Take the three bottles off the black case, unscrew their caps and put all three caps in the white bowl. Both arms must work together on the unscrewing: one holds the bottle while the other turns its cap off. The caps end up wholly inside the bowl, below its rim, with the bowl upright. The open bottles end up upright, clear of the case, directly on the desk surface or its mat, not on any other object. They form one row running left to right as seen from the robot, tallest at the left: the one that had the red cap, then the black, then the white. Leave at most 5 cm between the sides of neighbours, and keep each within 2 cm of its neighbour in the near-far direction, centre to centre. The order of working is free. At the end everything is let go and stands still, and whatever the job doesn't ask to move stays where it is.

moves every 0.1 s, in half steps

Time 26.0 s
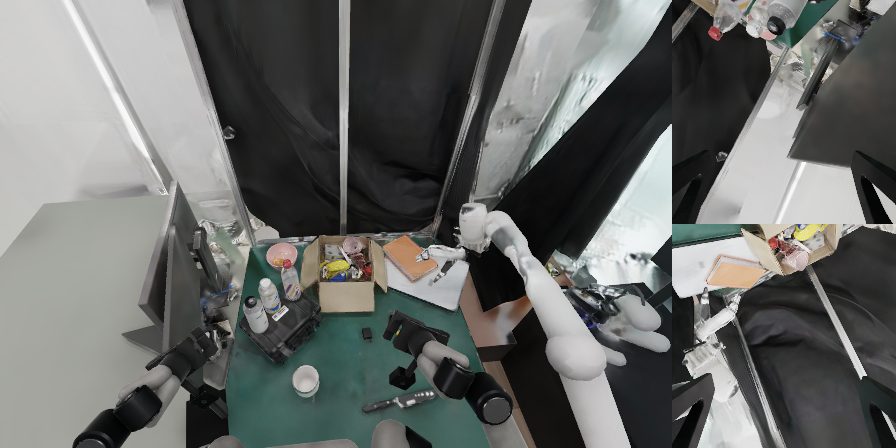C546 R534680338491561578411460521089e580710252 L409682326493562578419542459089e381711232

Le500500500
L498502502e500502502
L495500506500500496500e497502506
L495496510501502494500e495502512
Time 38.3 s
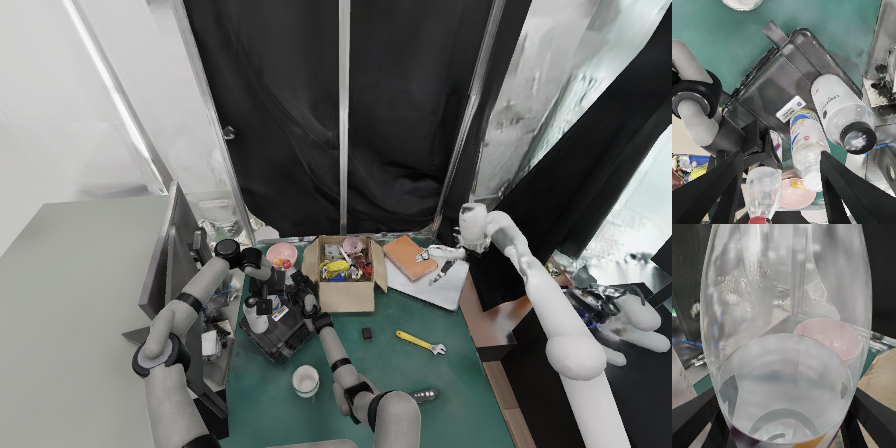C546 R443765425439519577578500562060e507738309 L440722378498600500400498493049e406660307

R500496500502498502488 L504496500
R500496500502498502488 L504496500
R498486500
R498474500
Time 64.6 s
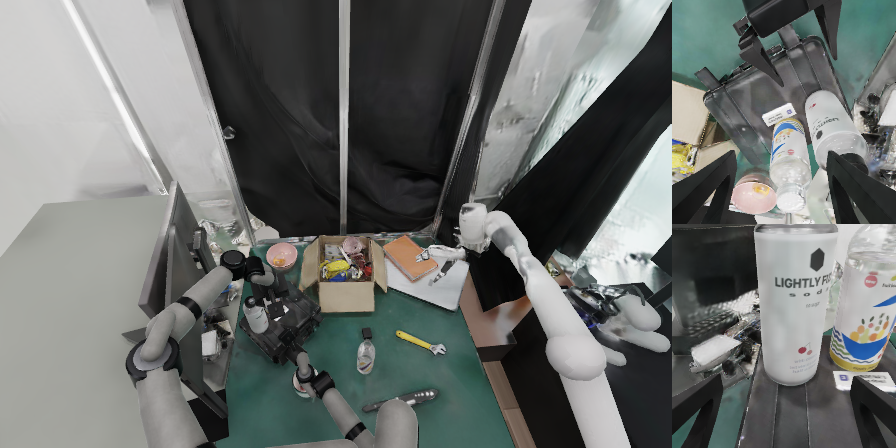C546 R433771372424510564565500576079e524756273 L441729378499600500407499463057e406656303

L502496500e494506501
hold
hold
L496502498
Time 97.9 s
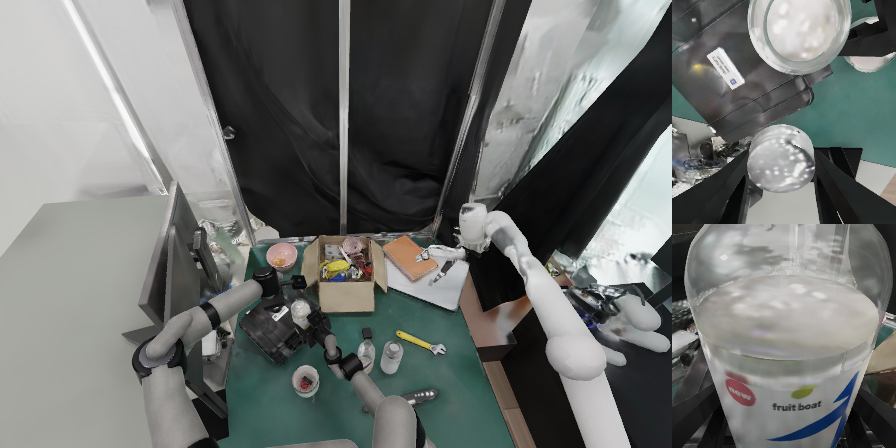C546 R459762384429516568569500572064e542750278 L441736378500600501532501405039e407659305

R571472515
R551480513
R544484504 L507508487500504502490
R552480503 L514516475500508504490
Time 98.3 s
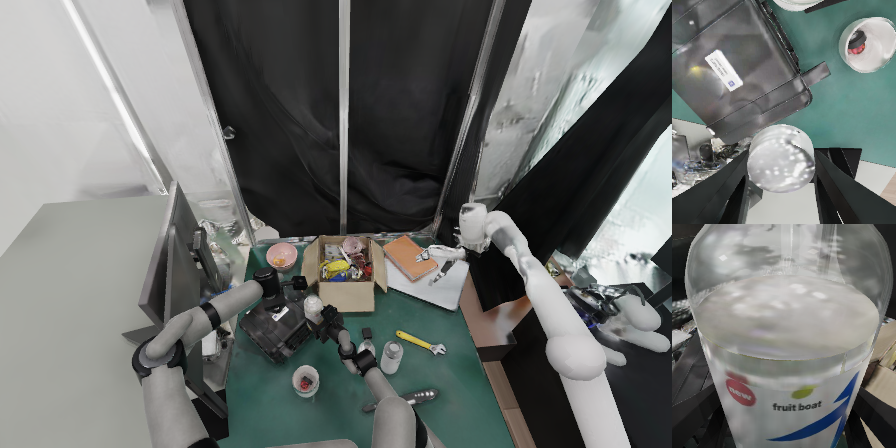C546 R470759386429515568569501572063e548748277 L442737377500600500530500405039e407659305

R575474515 L521522468500508504490
R553482513 L508516479
R544488504 L511522471500506504490
R552486503 L518534456499510508490
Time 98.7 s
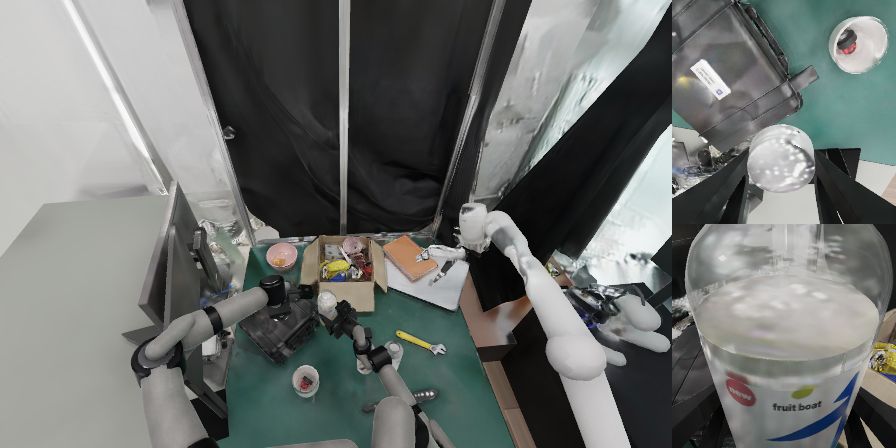C546 R482757389429516568569501572063e554746276 L446740372497600500525501403039e406659305

R575482511 L530542443497514508490
R551484509 L520530462500510504490
R544488502 L519526466500508504490
R556492503 L524532458499510506490
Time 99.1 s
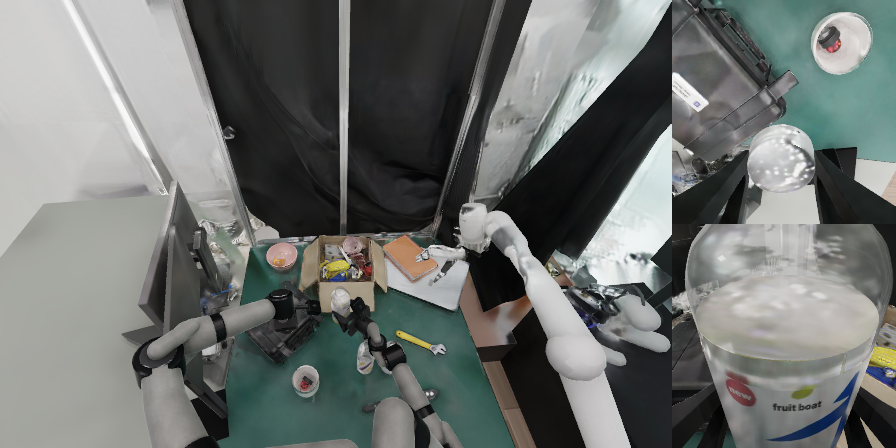C546 R492755390429516568569501572063e558744275 L450745365495600500519501402039e406661305

R579496510 L531540445499514508490
R556498507 L524530462499510506490
R550504501e507498487 L526530464500510504490
R560504500e508498485 L526536460499510506490
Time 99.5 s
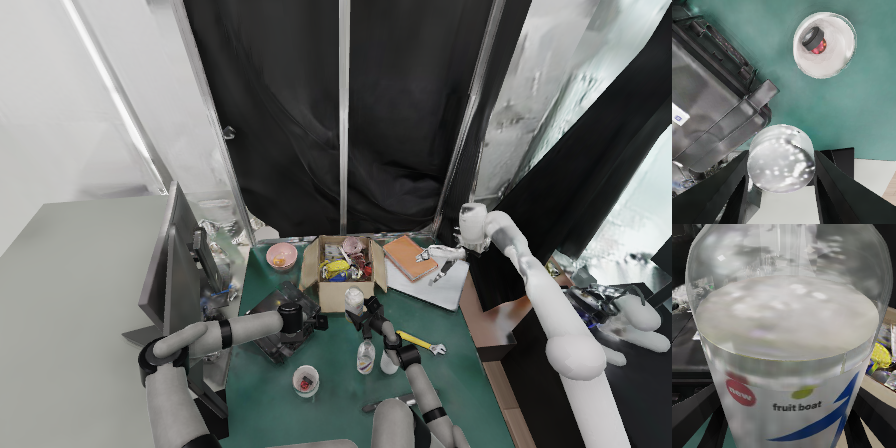C546 R503755391428516568569500573063e562741272 L455750357491600501513502401039e406663306

R582506506 L531548445497512506490
R554504503 L526534462498510504490
R551508497 L519538472500508504490
R561506496 L514552475502508504490
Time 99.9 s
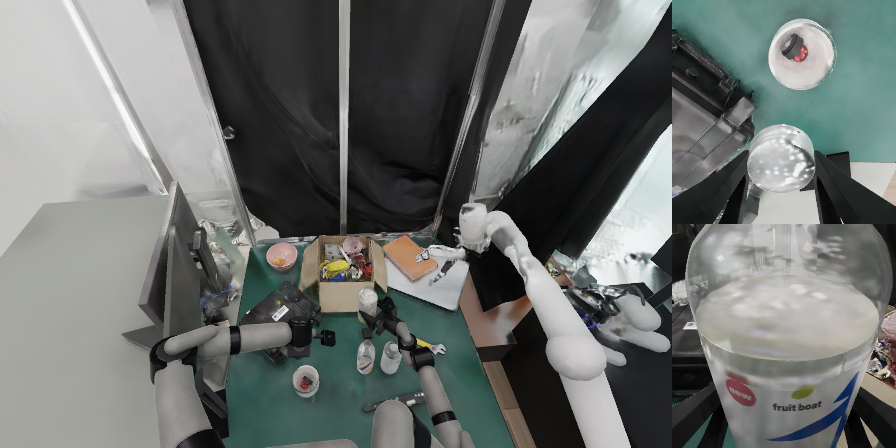C546 R517757392428515568569500573063e564741270 L460759349488599500506500400039e408669309

R581512498 L519568468500508504490
R558512498500500500490 L514548477500506502490
R551516491 L509546493e515524511
R557512489 L502560500e517530512
